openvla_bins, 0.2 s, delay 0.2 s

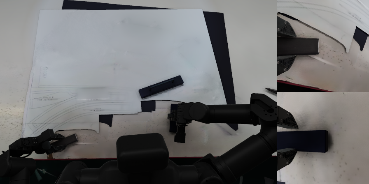R 194 138 1276, 2 17 99, -99 -11 4, 45. L -385 259 1220, 49 11 86, 39 86 -34, 42. Camera 1257, 1 -37 -93

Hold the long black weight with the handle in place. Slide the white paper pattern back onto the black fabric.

128 128 128 127 129 128 147 128 128 128 128 129 128 146
